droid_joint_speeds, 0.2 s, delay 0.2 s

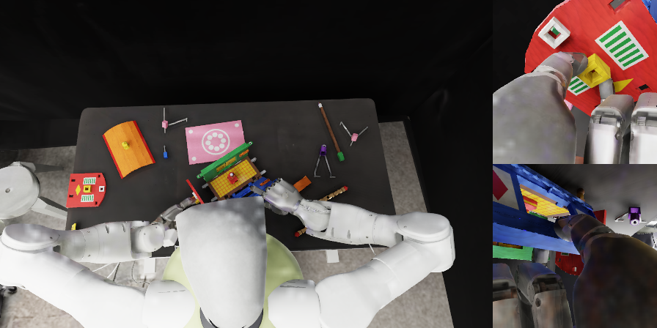R joints 81 -62 -38 115 -134 -38 -20, 336 -80 109, 33 54 -77, -68 -43 -60, 16, tips -39 -81 196, -36 -103 195, -20 -74 103, 1 -77 96, 20 -84 87. L joints 94 -64 -60 120 38 -5 22, 325 131 97, 51 -86 4, 2 -3 -100, 22, tips -44 77 198, -42 109 198, -20 74 102, 0 76 96, 18 82 86. Camera 58 -20 1217, 33 -2 -94, -3 -100 1

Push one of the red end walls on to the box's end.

[0.12, 0.00, 0.01, 0.06, 0.24, 0.22, 0.13, 1.00, 0.000, 0.000, 0.000, 0.000, 0.000, 0.000, 0.000, 0.000, 0.000, 0.000, 0.000, 0.000, 0.000, 0.000, 0.000, 0.00, 0.00, 0.00, 0.00, 0.00, 0.00, 0.00, 1.00, 0.000, 0.000, 0.000, 0.000, 0.000, 0.000, 0.000, 0.000, 0.000, 0.000, 0.000, 0.000, 0.000, 0.000, 0.000]
